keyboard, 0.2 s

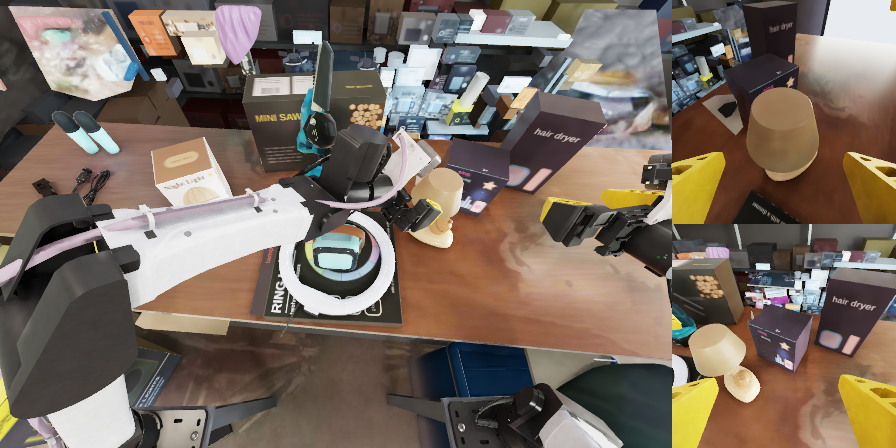R 380 296 238, -15 35 92, 99 0 16, 93. L 160 362 316, 85 36 38, 41 -1 -91, 93. Camera 548, 1 84 54, 100 -1 0

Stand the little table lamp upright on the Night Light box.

-
